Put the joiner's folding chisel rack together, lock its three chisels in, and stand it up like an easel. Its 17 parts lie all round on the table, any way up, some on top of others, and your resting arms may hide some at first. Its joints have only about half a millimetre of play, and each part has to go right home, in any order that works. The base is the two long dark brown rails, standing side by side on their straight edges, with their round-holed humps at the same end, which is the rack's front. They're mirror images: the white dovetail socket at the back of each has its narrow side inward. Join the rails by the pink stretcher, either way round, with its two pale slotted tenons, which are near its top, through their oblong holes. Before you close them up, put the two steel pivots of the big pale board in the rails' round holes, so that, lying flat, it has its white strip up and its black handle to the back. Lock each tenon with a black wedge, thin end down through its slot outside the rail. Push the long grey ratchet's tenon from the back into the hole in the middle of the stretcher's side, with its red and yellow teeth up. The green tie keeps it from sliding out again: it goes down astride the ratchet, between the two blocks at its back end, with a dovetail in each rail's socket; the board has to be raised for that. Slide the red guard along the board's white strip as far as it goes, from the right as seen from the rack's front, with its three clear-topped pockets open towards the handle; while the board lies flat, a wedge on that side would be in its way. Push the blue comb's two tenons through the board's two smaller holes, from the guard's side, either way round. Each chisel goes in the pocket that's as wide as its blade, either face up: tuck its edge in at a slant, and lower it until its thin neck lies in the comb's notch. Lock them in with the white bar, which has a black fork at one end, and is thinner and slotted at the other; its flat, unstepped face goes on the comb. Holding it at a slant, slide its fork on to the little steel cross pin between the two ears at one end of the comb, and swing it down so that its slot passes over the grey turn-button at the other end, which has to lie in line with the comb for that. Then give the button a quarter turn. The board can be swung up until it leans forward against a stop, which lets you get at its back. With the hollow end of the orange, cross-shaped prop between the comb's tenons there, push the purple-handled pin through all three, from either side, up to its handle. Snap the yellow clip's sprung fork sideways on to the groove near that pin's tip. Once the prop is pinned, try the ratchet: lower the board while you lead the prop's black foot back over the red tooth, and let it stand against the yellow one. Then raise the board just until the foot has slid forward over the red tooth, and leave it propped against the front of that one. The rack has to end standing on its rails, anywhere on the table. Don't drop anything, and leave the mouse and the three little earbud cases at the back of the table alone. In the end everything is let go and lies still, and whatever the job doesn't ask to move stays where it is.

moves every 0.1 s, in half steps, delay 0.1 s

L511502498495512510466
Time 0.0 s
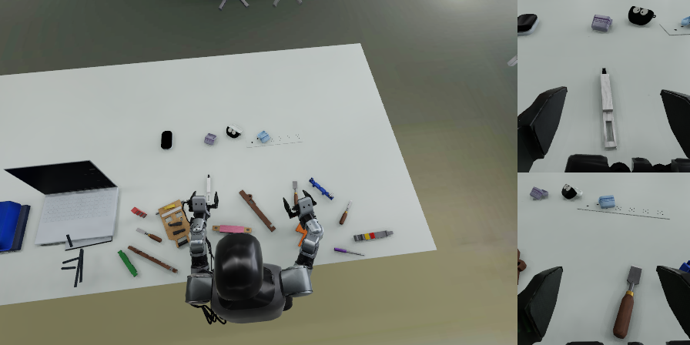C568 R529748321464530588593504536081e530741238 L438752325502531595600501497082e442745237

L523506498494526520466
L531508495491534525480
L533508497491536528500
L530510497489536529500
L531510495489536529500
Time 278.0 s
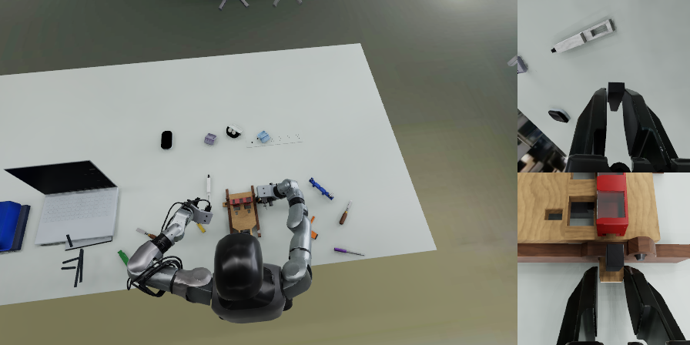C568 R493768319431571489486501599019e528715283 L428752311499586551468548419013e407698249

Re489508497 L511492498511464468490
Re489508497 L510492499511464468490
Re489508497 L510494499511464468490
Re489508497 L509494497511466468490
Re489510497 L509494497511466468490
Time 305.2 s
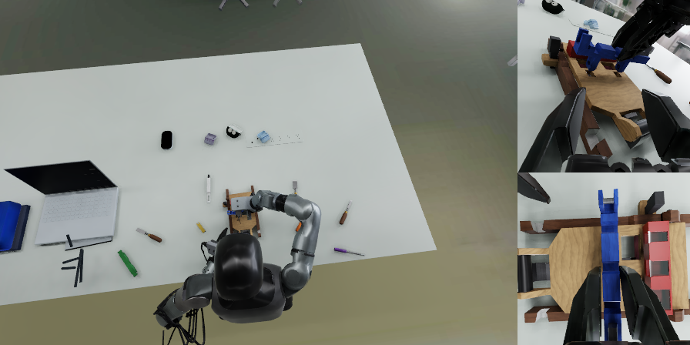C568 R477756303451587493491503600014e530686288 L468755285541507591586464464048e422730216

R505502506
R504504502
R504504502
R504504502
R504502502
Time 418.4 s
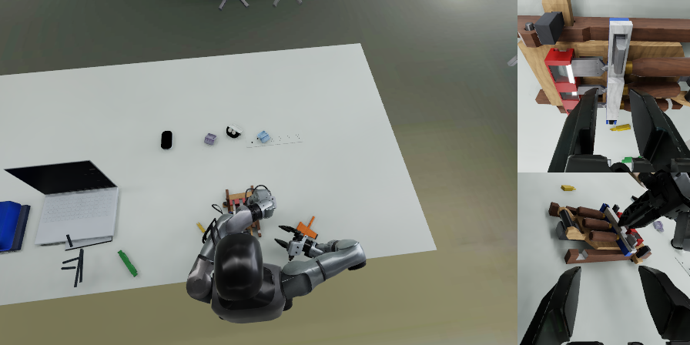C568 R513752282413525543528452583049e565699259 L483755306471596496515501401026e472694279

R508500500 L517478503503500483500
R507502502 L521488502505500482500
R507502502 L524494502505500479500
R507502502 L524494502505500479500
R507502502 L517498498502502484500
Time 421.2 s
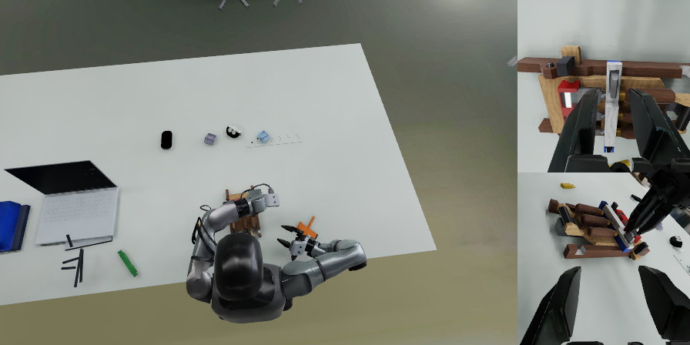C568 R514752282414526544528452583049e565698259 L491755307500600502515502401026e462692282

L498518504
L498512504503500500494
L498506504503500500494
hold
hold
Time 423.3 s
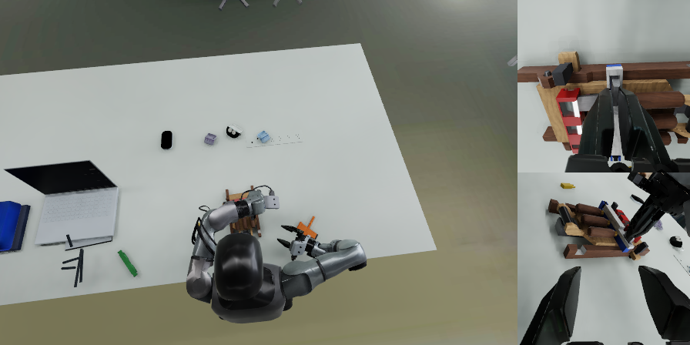C568 R514752282414526544528452583049e565698259 L491758307500600504505504400005e462692282

L500500503501548501495
L500502500501550501495
L499500501501548501495
L500500500501550504495
L500502500501548504495
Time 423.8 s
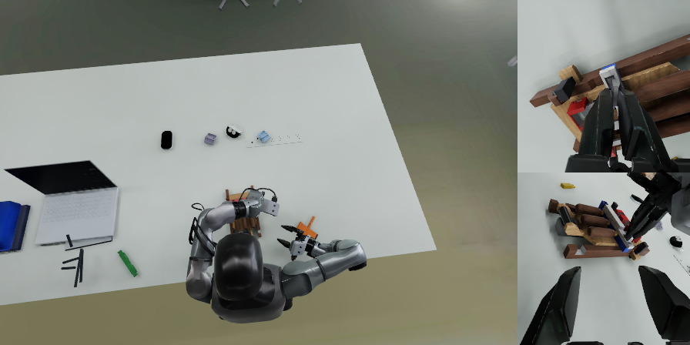C568 R514752282414526544528452583049e565698259 L491757307500600504467503406005e459690283

L499502501500548503495
L499500501500548503495
L501500501501548501495
L500502500503548503495
L499500501503548503495
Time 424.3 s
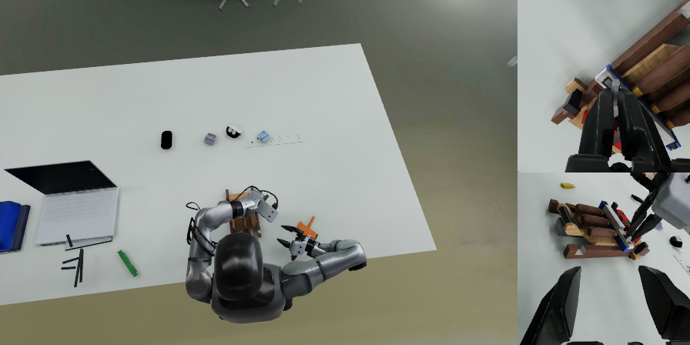C568 R514752282414526544528452583049e565698259 L491758307500600504436503423005e457689283

L500502503500548503495
L500502503500548503495
L500500503500548503495
L500500503501548501495
L500500503501546501495
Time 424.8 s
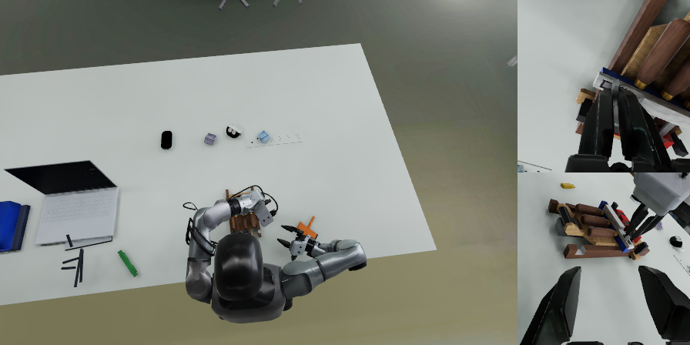C568 R514752282414526544528452583049e565698259 L491758307499600504413501451005e456689283

L500500503501546501495
L500500503501546501495
L500500503501546501495
L500502503501530501495
L500502503500514500495
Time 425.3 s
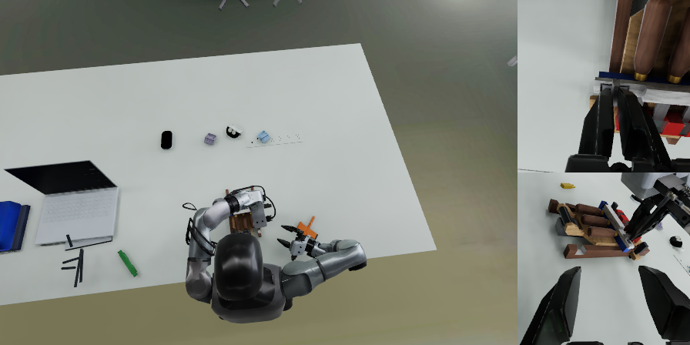C568 R514752282414526544528452583049e565698259 L491757307500600504402500482005e456689283

L500500503500502500517
L501500501501500499517
L501500501500500500513
hold
hold
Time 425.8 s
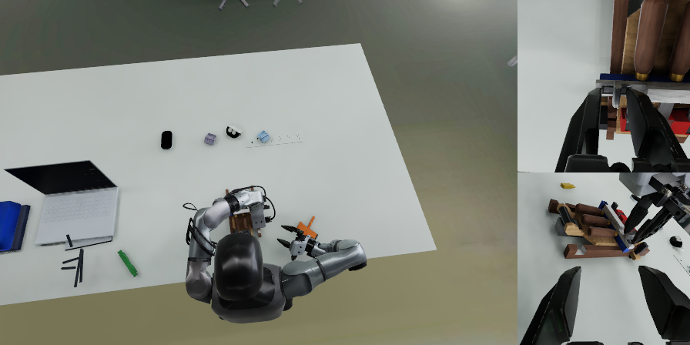C568 R514752282414526544528452583049e565698259 L491758307501600504401501484021e456689283

hold
hold
L497488500
L497474500
L500462497
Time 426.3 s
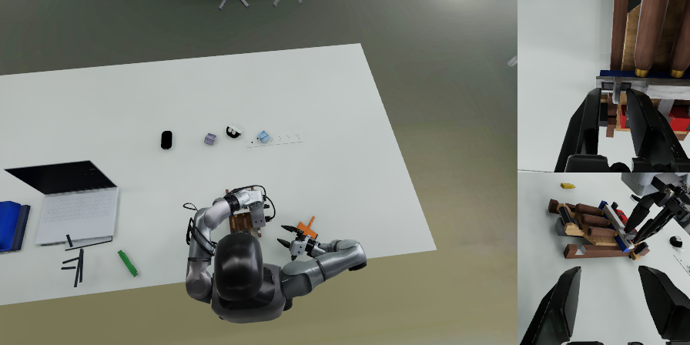C568 R514752282414526544528452583049e565698259 L491756308499600505401500484021e456689283

L504458496
L504472496
L504486496
L504494496
L503496497
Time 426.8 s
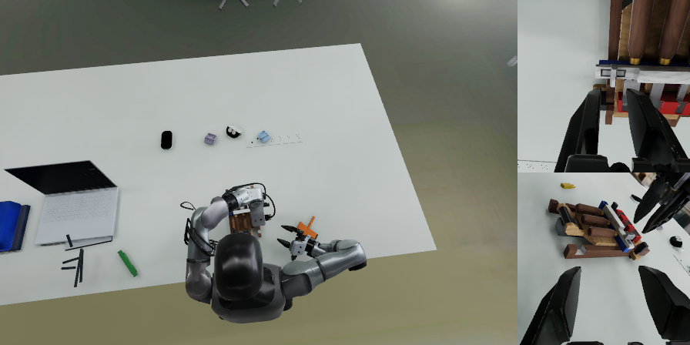C568 R514752282414526544528452583049e565698259 L491751307499600505401500484021e456686282

L503496500
L503496500
L503496500
L503496500
L503496500
L503496500
L503496500
L503496500
L503496500
hold
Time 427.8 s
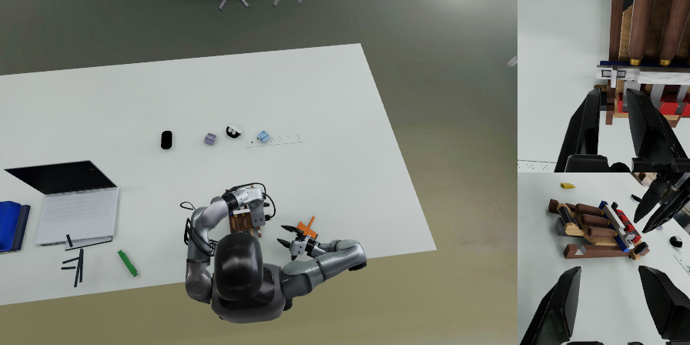C568 R514752282414526544528452583049e565698259 L491751307500600504401501484021e455685282

hold
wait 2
L482464498500498500534
L463428496500500500534
L451404491500500500521
L455406479
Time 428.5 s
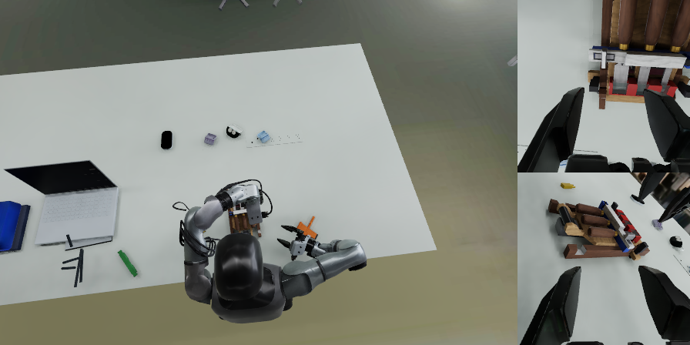C568 R514752282414526544528452583049e565698259 L485740308500600507402501482054e450679280

L454406480
L454406480494504500500
L472444485496504498500
L490478493
hold
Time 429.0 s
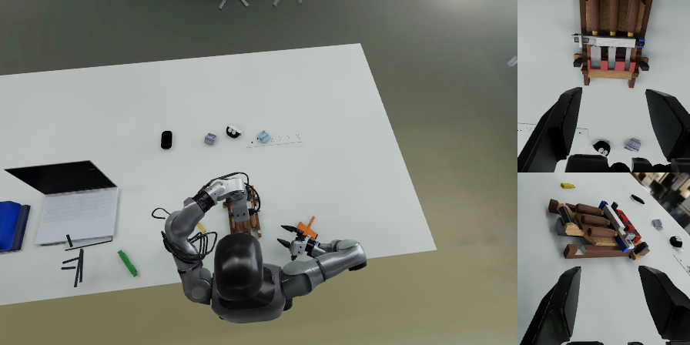C568 R514752282414526544528452583049e565698259 L477723306500600505402501482055e442671275

hold
L500502500499498499500e499502501
L501502504496488490500e491508503
L502504511491474478500e480514502
L502504520490458466500e469522502
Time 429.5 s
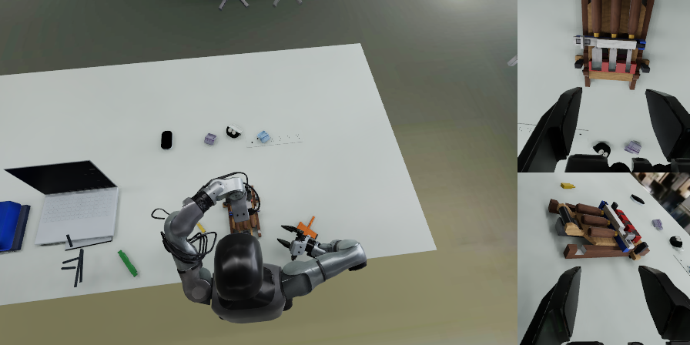C568 R514752282414526544528452583049e565698259 L477723306505600503403505477055e439672275

L498502530486444456500e458528499
L486500541483430447500e448534494
L474500552482418443500e444540490
L449500565481402441500e438542481
L423506567478392441500e437544474
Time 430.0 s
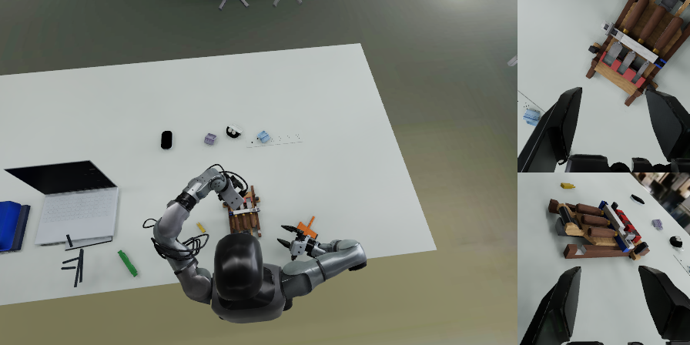C568 R514752282414526544528452583049e565698259 L471725315541591503438530427055e428680272

L390516567475382444500e436544464
L355526556475374450500e436544453
L325538539472368455500e441540443
L303546510470366462500e447532435
L290552475467366468500e455524429
